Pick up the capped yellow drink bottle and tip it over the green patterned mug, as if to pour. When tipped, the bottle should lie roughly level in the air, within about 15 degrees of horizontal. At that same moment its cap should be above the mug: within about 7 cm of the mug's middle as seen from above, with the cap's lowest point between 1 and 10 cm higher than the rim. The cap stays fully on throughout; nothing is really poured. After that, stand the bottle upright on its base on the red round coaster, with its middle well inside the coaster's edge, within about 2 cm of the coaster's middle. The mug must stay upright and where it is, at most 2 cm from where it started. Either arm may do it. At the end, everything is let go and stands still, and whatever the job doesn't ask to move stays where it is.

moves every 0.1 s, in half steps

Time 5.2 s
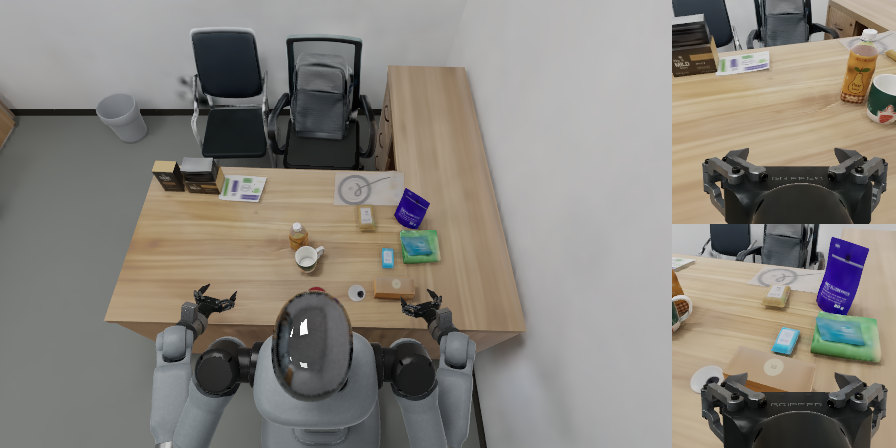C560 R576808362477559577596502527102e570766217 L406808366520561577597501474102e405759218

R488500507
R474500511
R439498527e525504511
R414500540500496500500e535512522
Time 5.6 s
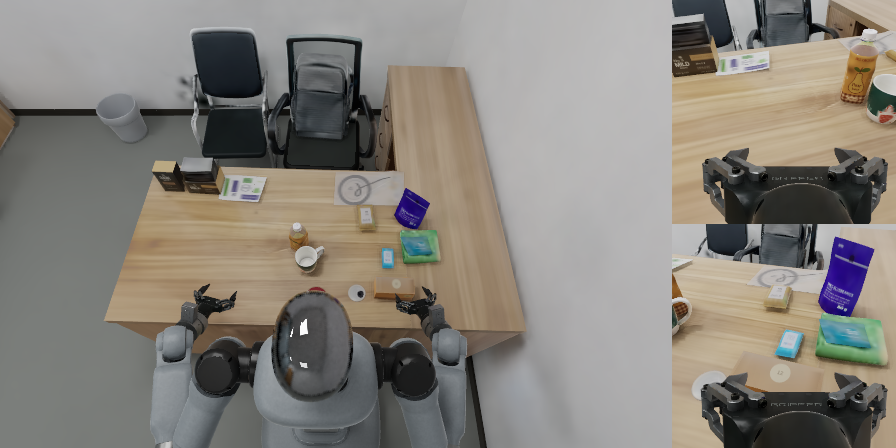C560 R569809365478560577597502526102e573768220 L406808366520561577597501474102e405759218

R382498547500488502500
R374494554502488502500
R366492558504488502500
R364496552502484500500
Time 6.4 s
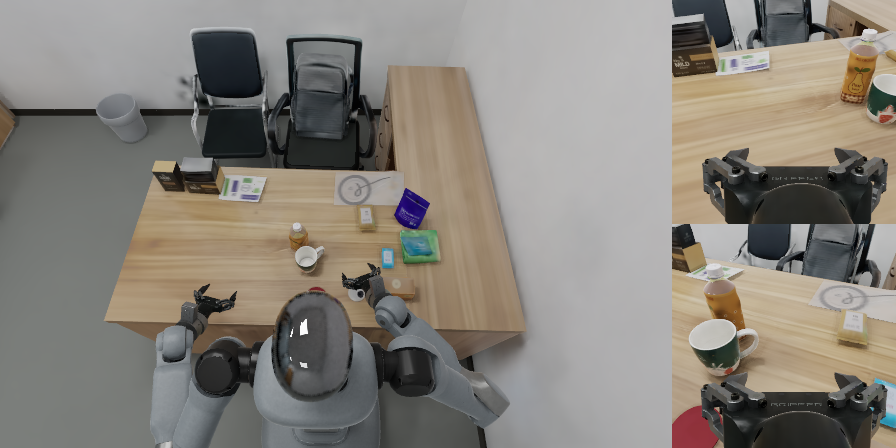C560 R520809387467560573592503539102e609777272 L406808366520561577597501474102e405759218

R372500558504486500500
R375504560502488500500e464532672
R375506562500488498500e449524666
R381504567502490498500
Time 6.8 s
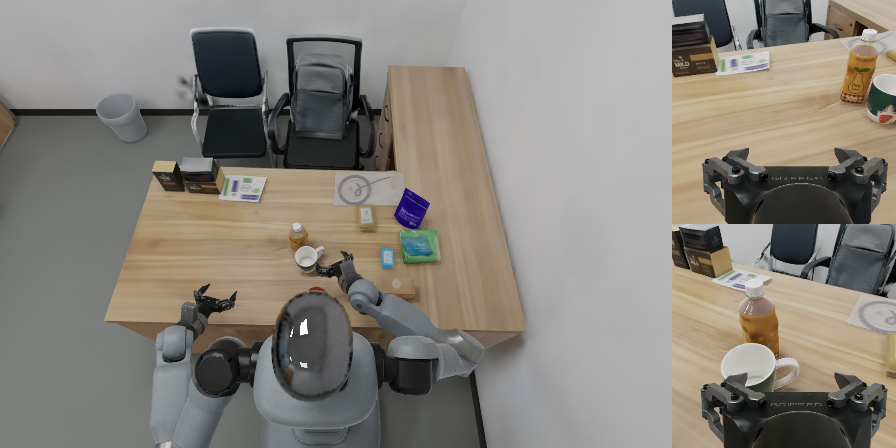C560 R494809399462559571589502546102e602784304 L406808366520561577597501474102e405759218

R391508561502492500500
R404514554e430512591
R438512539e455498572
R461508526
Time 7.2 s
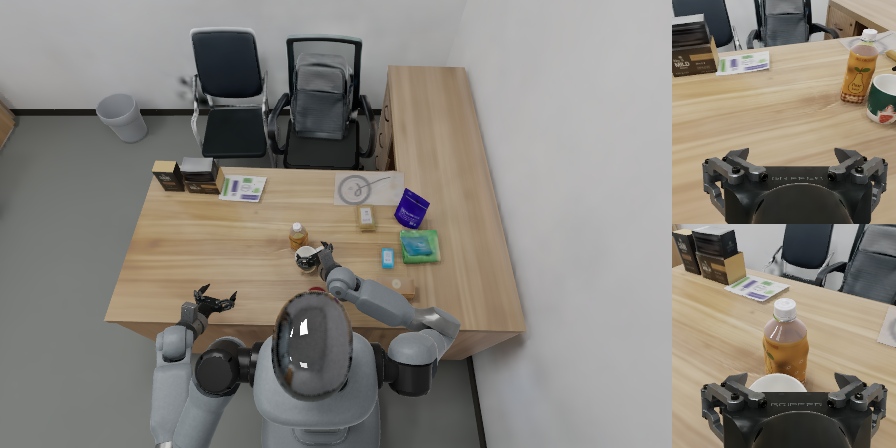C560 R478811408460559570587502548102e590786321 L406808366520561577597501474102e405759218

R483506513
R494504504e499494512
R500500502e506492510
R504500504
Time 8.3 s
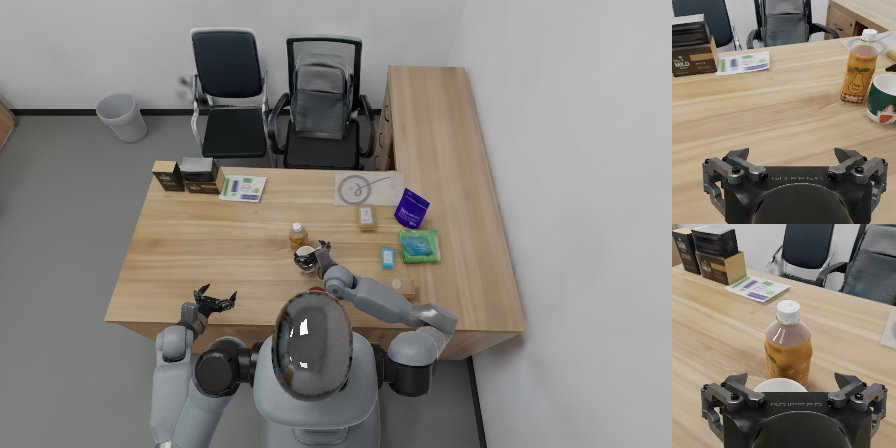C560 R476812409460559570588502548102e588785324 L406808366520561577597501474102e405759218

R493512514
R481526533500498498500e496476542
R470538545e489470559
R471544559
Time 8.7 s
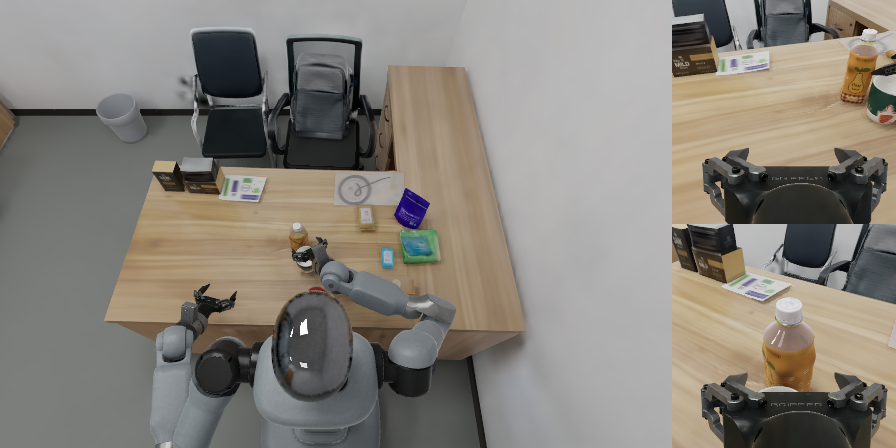C560 R472818416459559570587502549102e587782331 L406808366520561577597501474102e405759218

R467550558
R474542549
R480532537e482480539
R485518525e492474538
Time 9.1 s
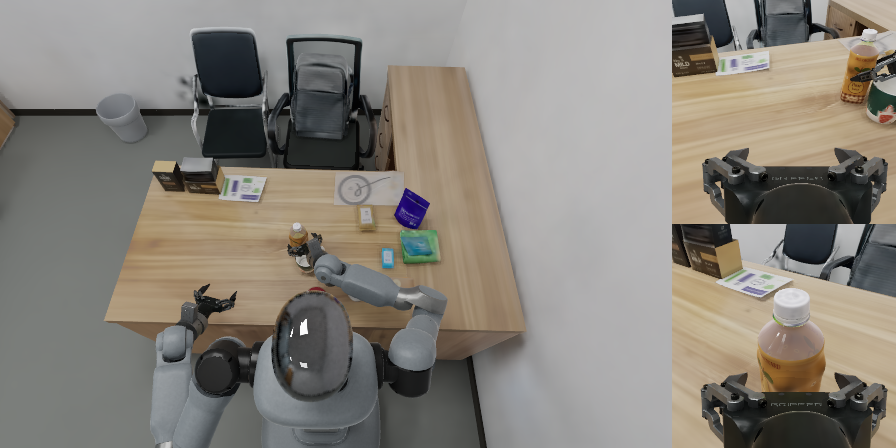C560 R468826425460559570587502549102e581780337 L406808366520561577597501474102e405759218

R491510518
R492504508502498500460
R492502502500498500460
R496498500500500500460e503486514
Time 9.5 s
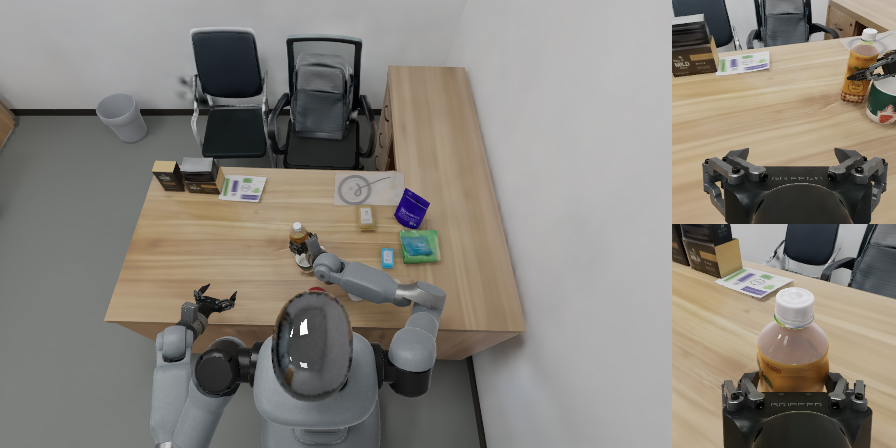C560 R467827427459559570587501549074e581779340 L406808366520561577597501474102e405759218

R498498500500500500467e503486514
R498498500500500500467
R500498500500500500467
R498500500
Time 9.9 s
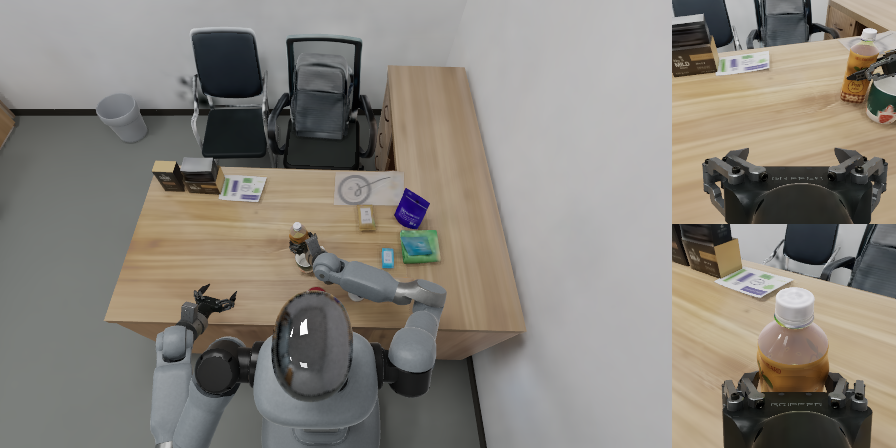C560 R467827427459559570587501549074e581777341 L406808366520561577597501474102e405759218

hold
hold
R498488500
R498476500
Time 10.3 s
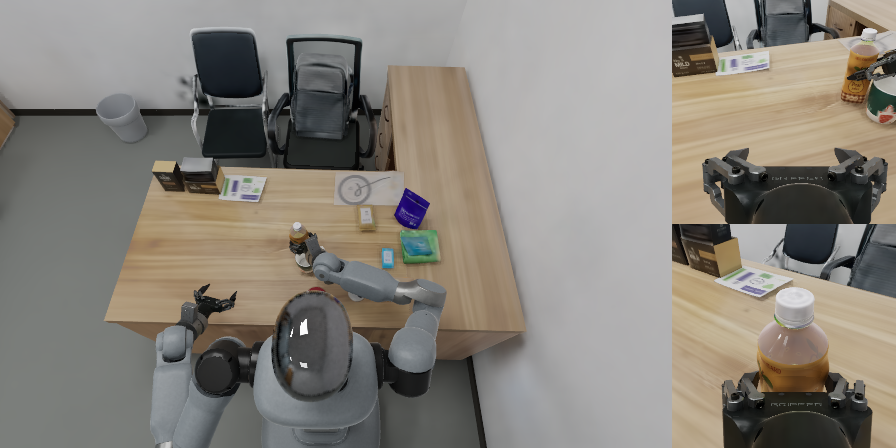C560 R467826426460560569587501549074e582776342 L406808366520561577597501474102e405759218

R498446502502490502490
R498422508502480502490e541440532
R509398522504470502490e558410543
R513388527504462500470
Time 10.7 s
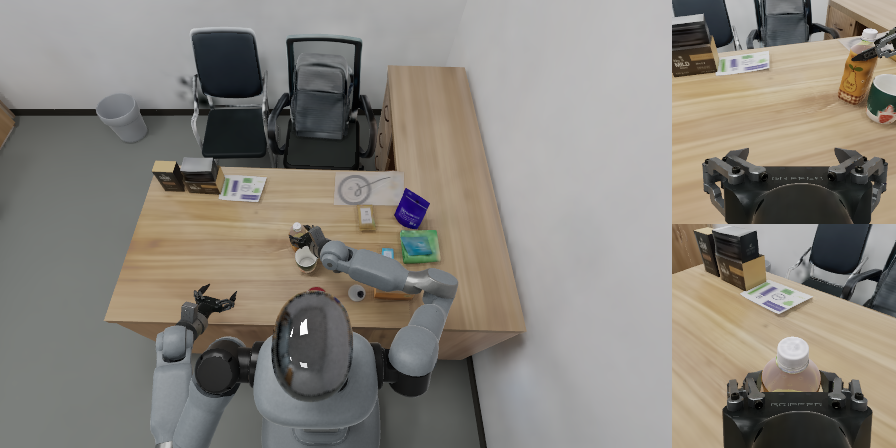C560 R466811427447559561576503565062e589765348 L406808366520561577597501474102e405759218

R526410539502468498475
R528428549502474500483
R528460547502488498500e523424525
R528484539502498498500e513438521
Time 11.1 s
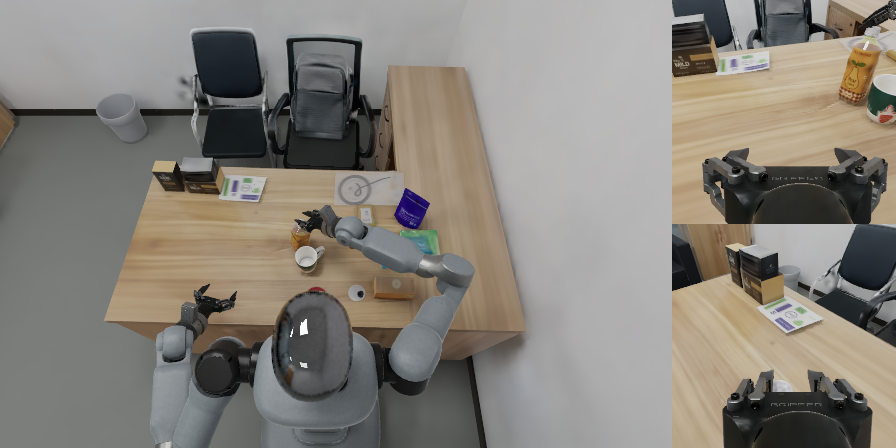C560 R469798434438558552565503576041e595750353 L406808366520561577597501474102e405759218

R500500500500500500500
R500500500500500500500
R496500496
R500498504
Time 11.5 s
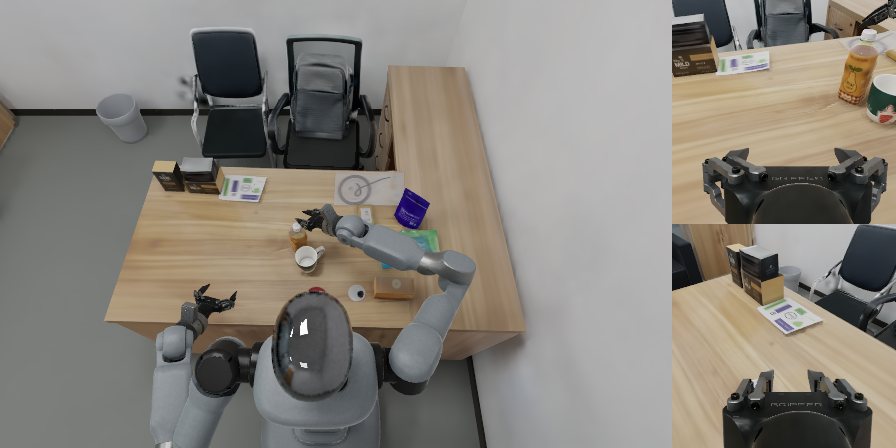C560 R470798435437558552565502576041e596747354 L406808366520561577597501474102e405759218

hold
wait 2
R500488500
R500476498
R498456490500506500540
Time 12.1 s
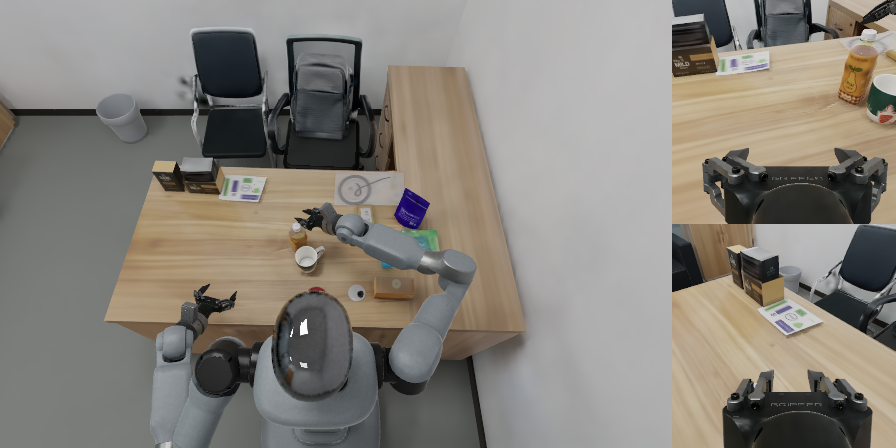C560 R470795435438559552566502575046e596746354 L406808366520561577597501474102e405759218

R497444480500514500540e506464510
R494466458502518500540e502476508
R497498444504522498531
R503552426498532500519
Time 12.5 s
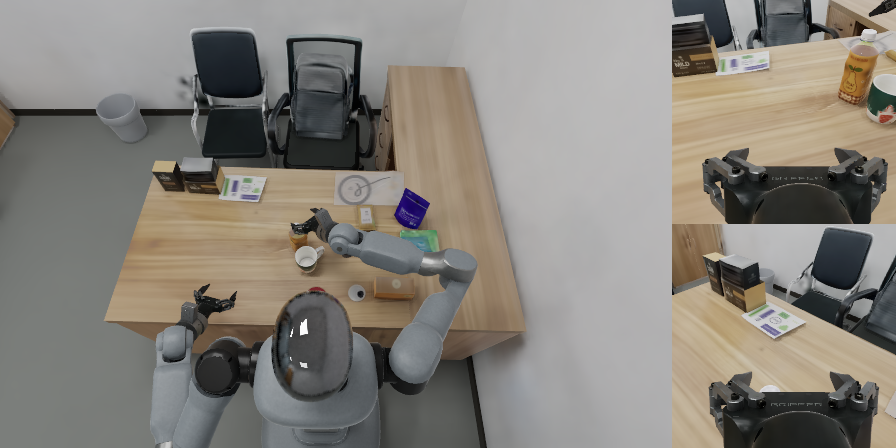C560 R471791429449558564579501562096e595746354 L406808366520561577597501474102e405759218

R502576420496538502509e465570490
R499590428496520500500e479558485
R502586446498504500500
R511564473
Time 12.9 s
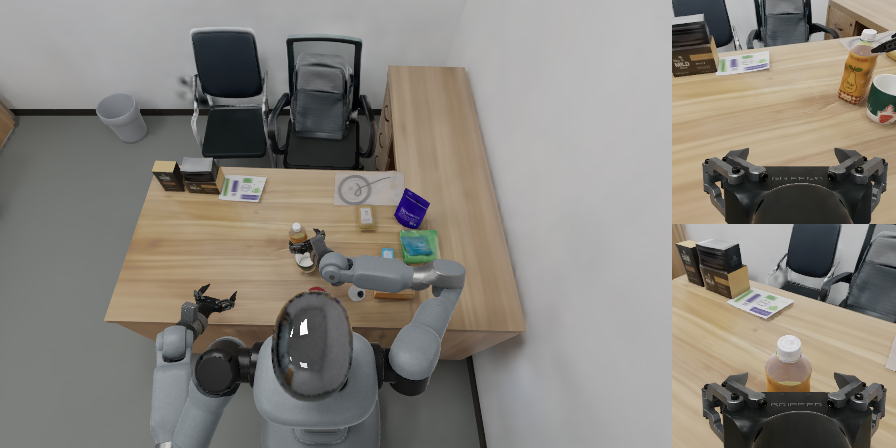C560 R471805418458558570586502551101e592756352 L406808366520561577597501474102e405759218

R511546483
R506520496
R506510498
R504502500
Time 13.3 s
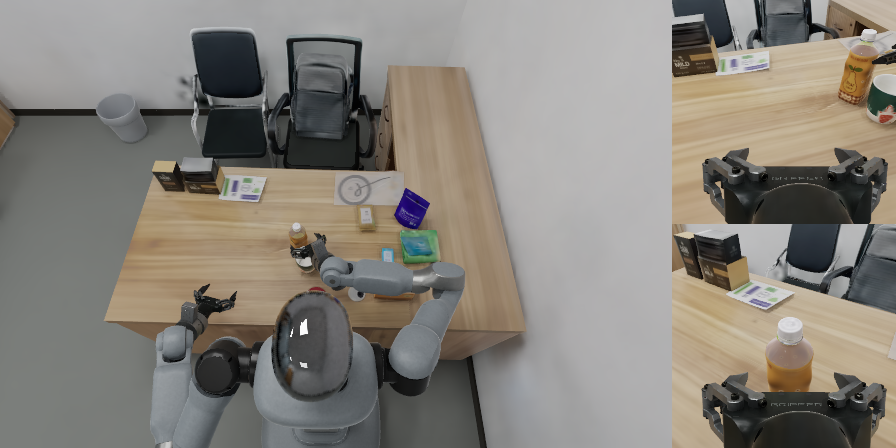C560 R472810416458558570586502550101e593758350 L406808366520561577597501474102e405759218

R504502500
R504502500
hold
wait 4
R496512506
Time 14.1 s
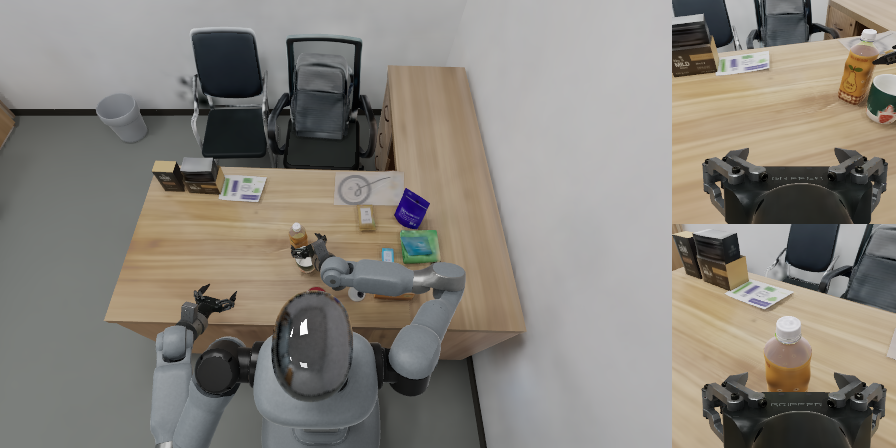C560 R472811416458558570586502550101e592758350 L406808366520561577597501474102e405759218

R493524512
R483550527
R474566537498500498500
R476566541
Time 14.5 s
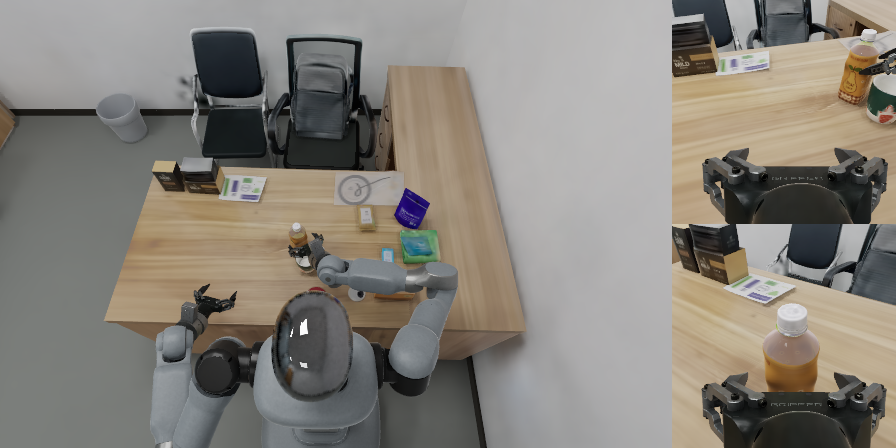C560 R469820421458559569586502551101e588761351 L406808366520561577597501474102e405759218

R480552539e462528504
R485534529e474522499
R491522518
R495506512500500500460
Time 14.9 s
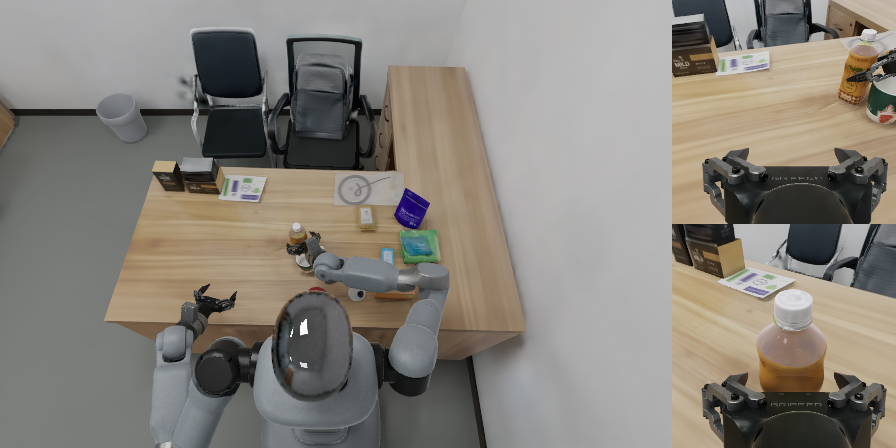C560 R466827426458559569586502551096e583764352 L406808366520561577597501474102e405759218

R496502506500500500460
R496500504500500500460
R496498502500500500469
R498498502500500500475
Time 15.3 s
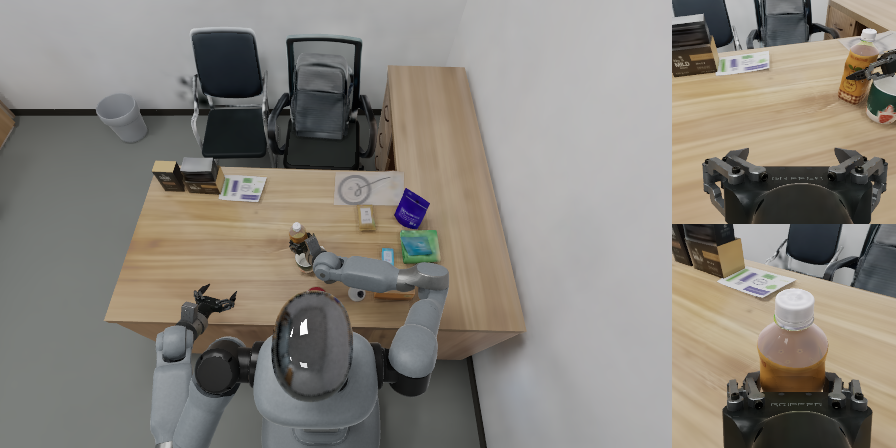C560 R466827427458559569586502551067e583764352 L406808366520561577597501474102e405759218

R498498502500500500475
R498498502500500500475
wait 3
R498488502
R498478502
R498448502502490500490
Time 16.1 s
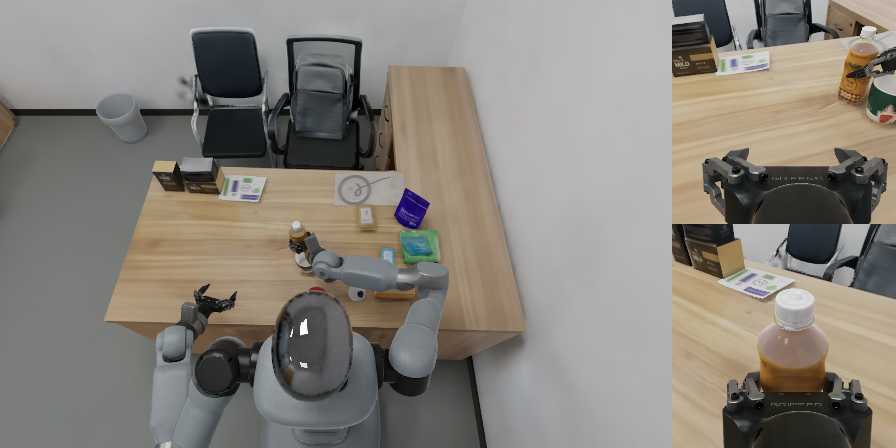C560 R465825426458560568585502552067e584762353 L406808366520561577597501474102e405759218

R500426502502480500490
R511402520504472502490
R513392525504466502490
R524404539504470502490
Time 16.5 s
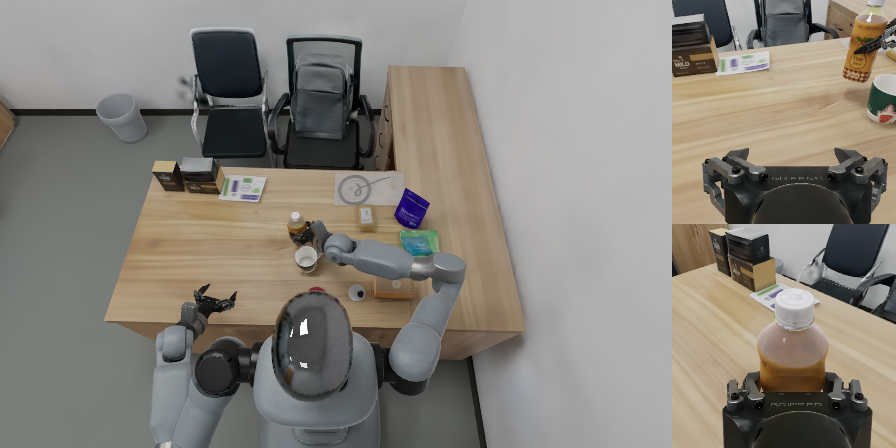C560 R466807428443559557572502570067e592750355 L406808366520561577597501474102e405759218

R526422547504474500490
R528460543502488498490
R526480539502498500490
R511496516
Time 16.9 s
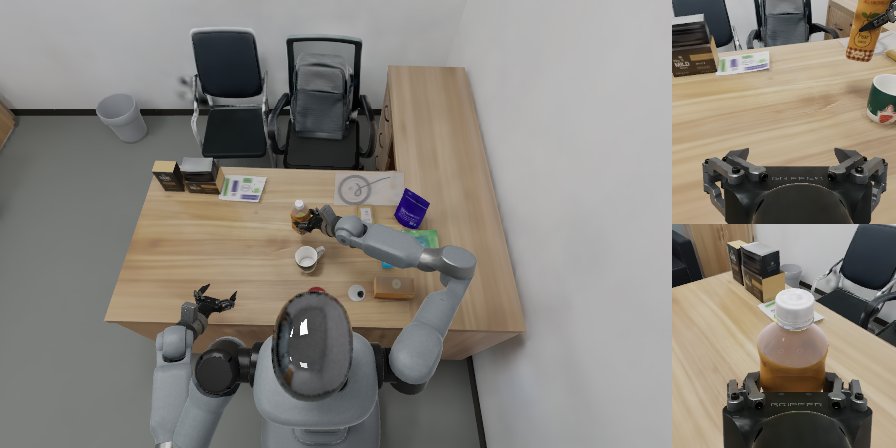C560 R469799435438559552565502576067e595742356 L406808366520561577597501474102e405759218

R508498510e502484504
R504498502e502486504
R504498502
R502498502
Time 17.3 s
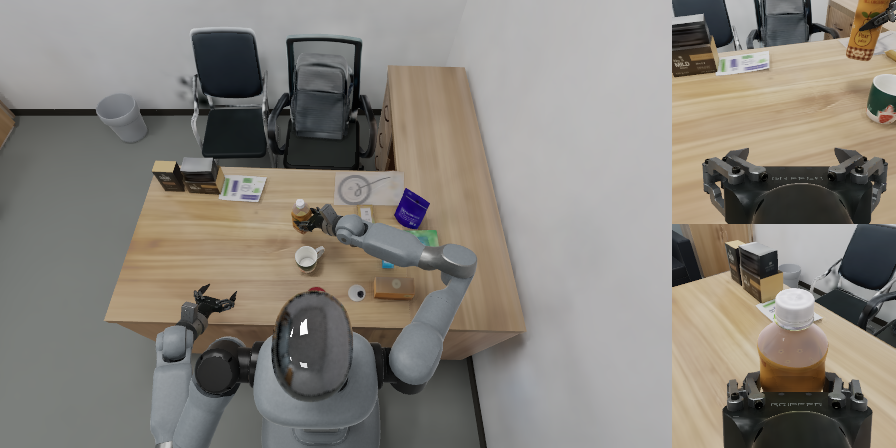C560 R470799436438559552565502576067e596740356 L406808366520561577597501474102e405759218

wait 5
R500500500506494496490
R500502500512490489490
R502506498523478479490
R500508492533466470490e495448516
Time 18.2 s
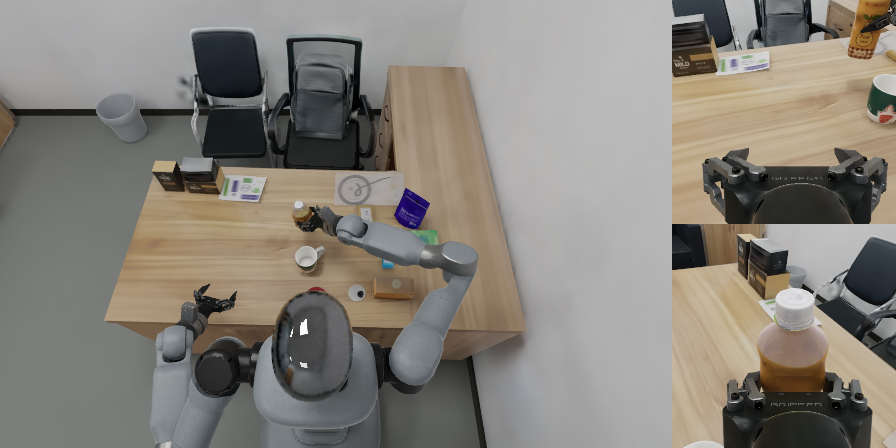C560 R471799436438559553558488581067e596737357 L406808366520561577597501474102e405759218

R498510492540458462490e491436520
R498512492548454458490
R498512492548452458490
R499516488548452456490
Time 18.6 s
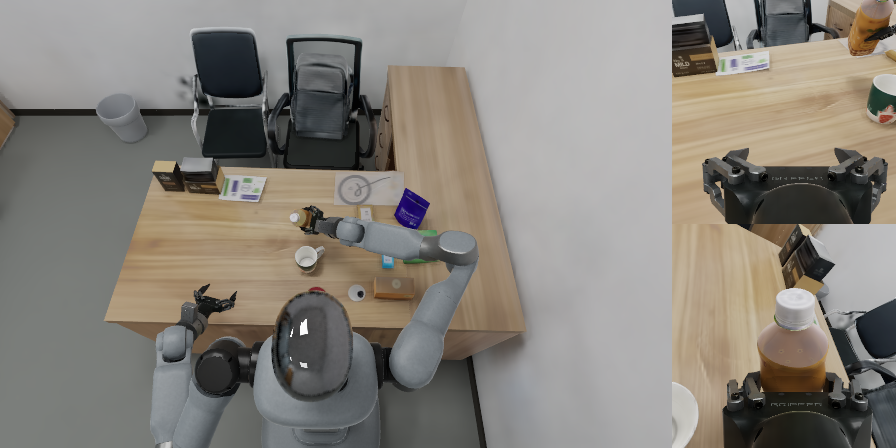C560 R471801435438559552515444581067e593724361 L406808366520561577597501474102e405759218

R500512494548454456490
R500514490548454456490
R502512492548452456490e477456513
R502514492548452456490e474460511
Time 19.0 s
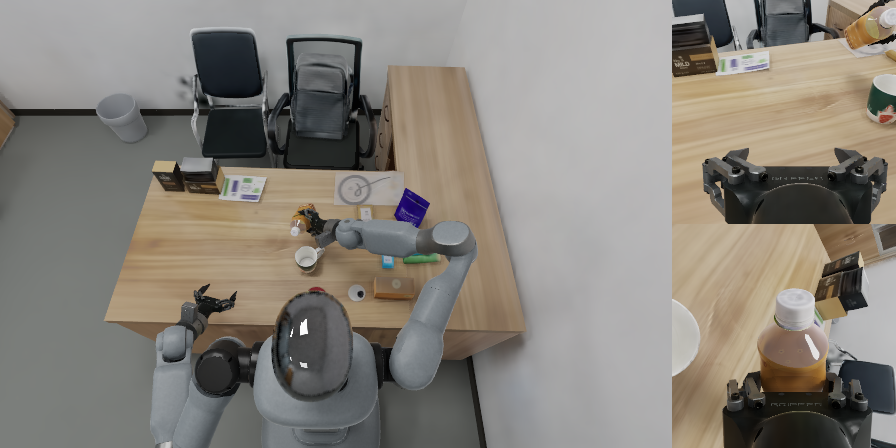C560 R471803434439559552468421552066e588713364 L406808366520561577597501474102e405759218

R502514496548454458490
R500514492548454456490
R502512494544458460490
R502508496541462466490
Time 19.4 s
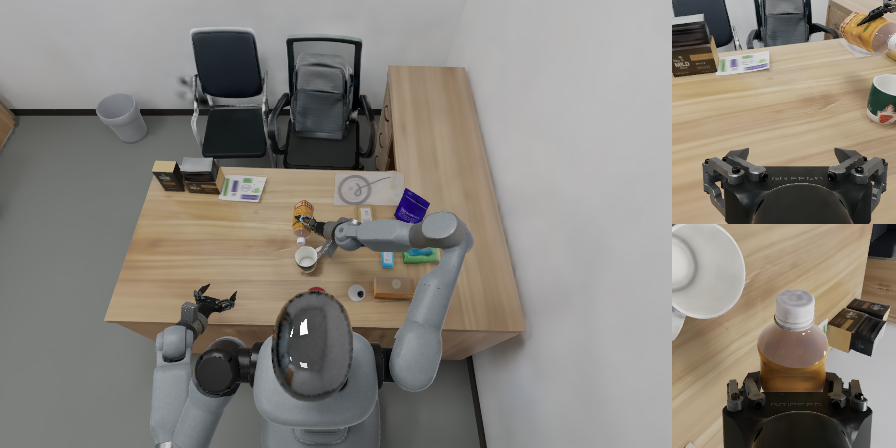C560 R471805433439559553435425509066e581704366 L406808366520561577597501474102e405759218

R504508500527476477490e480482505
R502506500515486485490e492496502
R500502500508494494490
hold
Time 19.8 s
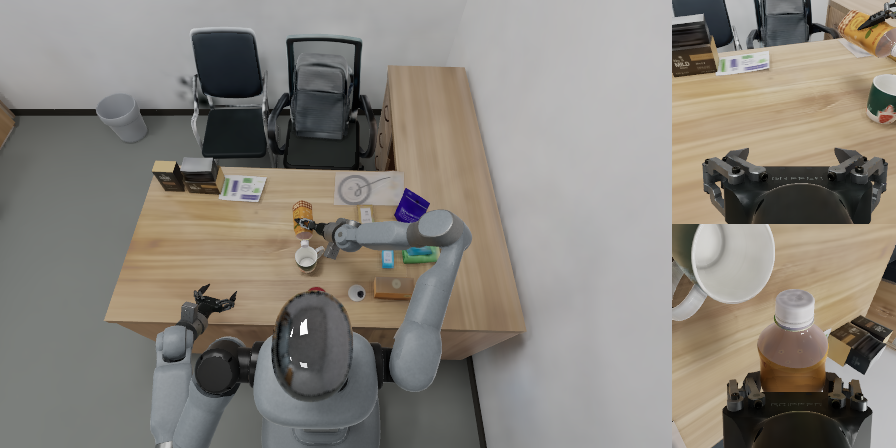C560 R472806432439559553428431495066e579702367 L406808366520561577597501474102e405759218

hold
hold
hold
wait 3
R500498502494504504490
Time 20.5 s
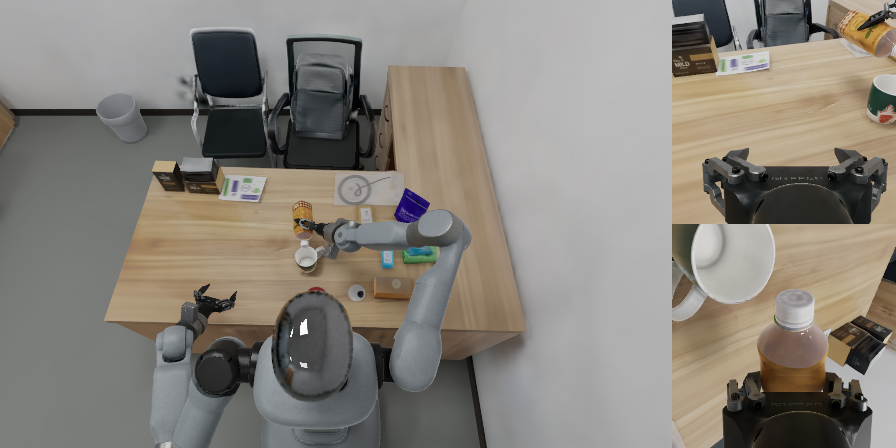C560 R471806432439559553428431495066e580702367 L406808366520561577597501474102e405759218

R500494500490510508490
R502484500477522519490
R502480494465532530490
R500472490460538538490
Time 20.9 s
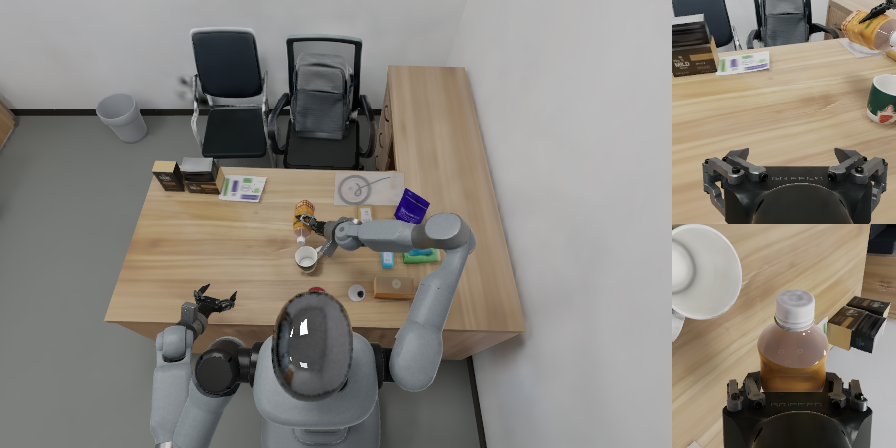C560 R472803432440560553441422522066e585706365 L406808366520561577597501474102e405759218

R501472484454542542490
R501468480450542544490e563564471
R501466478448542544490e561568467
R503464472446542544490
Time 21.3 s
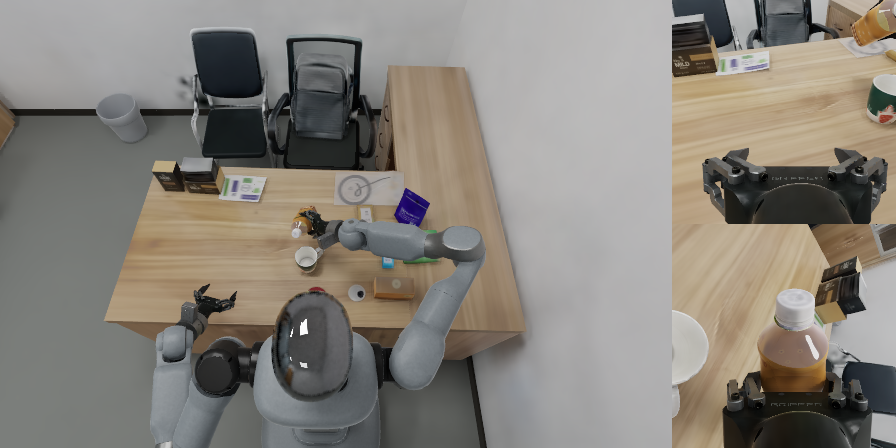C560 R473798428438560550480426564066e596717359 L406808366520561577597501474102e405759218

R503464468448540544490
R502464462446538542490
R504466456444536543490
R508462448444534541490
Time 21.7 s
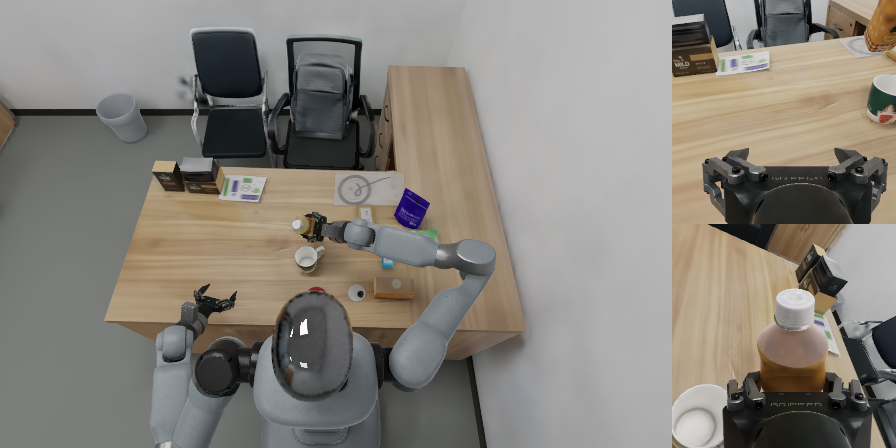C560 R474791419433560543521459589066e605726352 L406808366520561577597501474102e405759218

R511464437442532539490
R514466413447522532490
R517468395453512526490
R521484381473490513490
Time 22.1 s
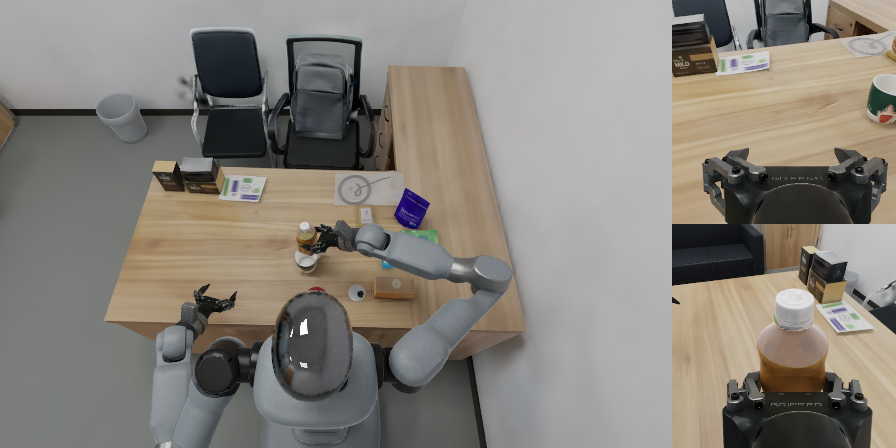C560 R477786401425560530536499593066e614730342 L406808366520561577597501474102e405759218

R522494375492474504490
R522522375498470502490
R521540379500468502490
R519576397498468500490
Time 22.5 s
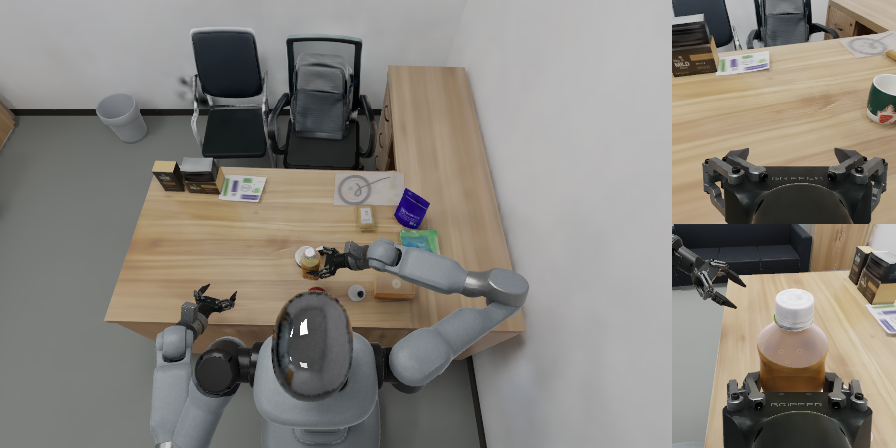C560 R481791377420559512514500599066e621730333 L406808366520561577597501474102e405759218

R516596415496468500490
R514612445496480500490
R507614470496492500490e490556496
R501596482e488556497
